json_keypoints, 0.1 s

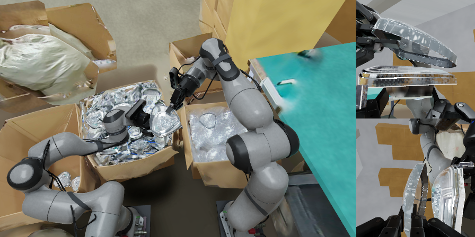R 348 25 906, -80 59 -12, 11 -4 -99, 12. L 324 45 814, -54 -77 35, -82 58 0, 68. Camera -107 -7 1551, 54 0 -84, -5 -100 -3
{"right": {"points": [443.4, -46.7, 919.8, 346.1, 25.3, 921.6, 349.8, 23.9, 889.6]}, "left": {"points": [389.0, 136.5, 772.5, 288.3, 69.9, 814.2, 359.9, 19.5, 814.7]}}

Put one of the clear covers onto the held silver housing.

{"right": {"points": [443.4, -52.5, 898.8, 347.6, 20.2, 903.7, 348.9, 20.5, 883.5]}, "left": {"points": [389.1, 136.5, 772.3, 305.0, 58.3, 814.2, 343.7, 31.0, 814.4]}}
